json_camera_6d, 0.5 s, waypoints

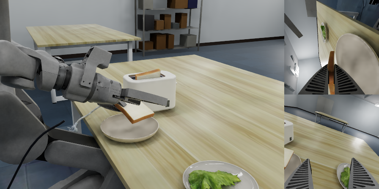R 21 20 746, 83 24 51, 53 -2 -85, 119. L -75 44 985, 85 46 -27, -25 79 56, 15. Camera 483, 0 -94 -34
{"right": {"position": [0.021, 0.020, 0.746], "rotation": [0.188, -0.972, 0.145, 0.532, -0.023, -0.846], "gripper": 0.119}, "left": {"position": [-0.075, 0.044, 0.985], "rotation": [-0.465, 0.410, -0.785, -0.249, 0.790, 0.560], "gripper": 0.015}}

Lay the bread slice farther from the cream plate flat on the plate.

{"right": {"position": [0.021, 0.020, 0.746], "rotation": [0.188, -0.972, 0.145, 0.532, -0.023, -0.846], "gripper": 0.119}, "left": {"position": [-0.083, 0.065, 0.983], "rotation": [-0.465, 0.461, -0.755, -0.243, 0.754, 0.610], "gripper": 0.013}}
